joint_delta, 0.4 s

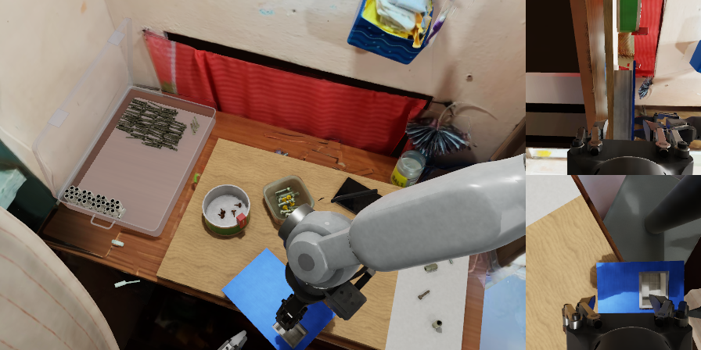R joints -101 -68 65 128 -8 31 -35, 292 -99 69, 0 0 -100, -48 88 0, 79. L joints 26 -19 72 -117 -126 -9 40, 273 26 51, 49 -87 0, 0 0 100, 53. Camera 123 27 896, 49 -14 -86, -27 -96 0

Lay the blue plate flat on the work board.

R500500500500500500500459 L500500500500500500500501
